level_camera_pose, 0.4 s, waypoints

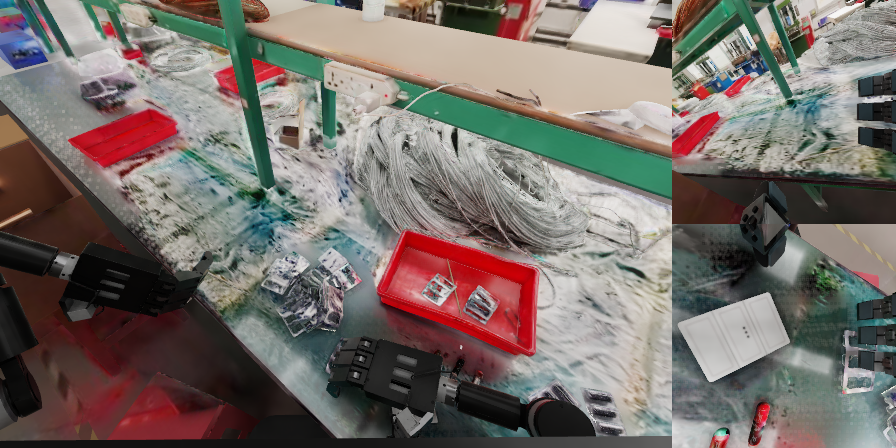R 76 735 174, 10 98 -14, 48 -17 -86, 114, tips -112 -41 144, -160 -172 129, -134 -192 125, -108 -213 121. L -424 570 422, -31 35 89, 95 5 31, 114, tips -111 41 144, -161 174 130, -136 197 129, -109 215 122. Base. Camera 768, -1 72 70, 100 1 0
R519684293510598486548483414114t500500500i500500500m500500500r500500500 L394643355469535589595505531114t500500500i500500500m500500500r500500500 B500500500

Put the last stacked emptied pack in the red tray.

R516684278511598485548482414114t500499500 L394643355469534589595505531114m501499501
